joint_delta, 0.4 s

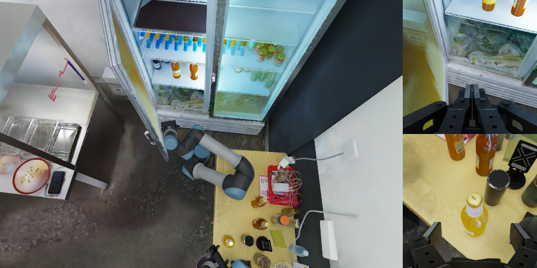R joints -134 -124 117 -74 -124 106, -99 -230 295, 55 15 -82, 26 -97 0, 75. L joints -2 -142 131 -113 -123 38, -161 616 332, 11 71 -70, 99 -14 1, 1. Camera -157 -30 1695, 12 35 -93, 95 -32 0

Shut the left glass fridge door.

R500500500500500500501 L812609374666444725499
